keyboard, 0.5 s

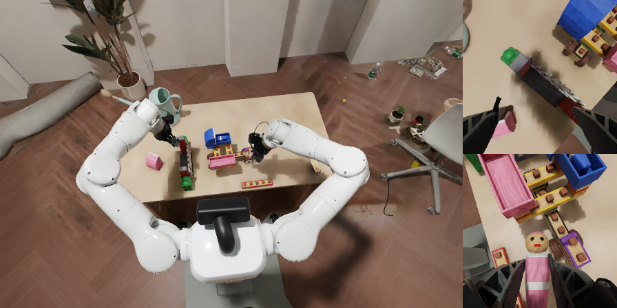R 88 1126 586, -39 92 7, 25 3 97, 24. L -303 1062 624, 18 98 8, 76 -9 -64, 79. Camera 1304, -2 89 46, 100 2 0

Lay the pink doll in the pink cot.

R> a57 r16 s5 q8 j2 x24 L> a53 f29 s5 k1 q6 j2
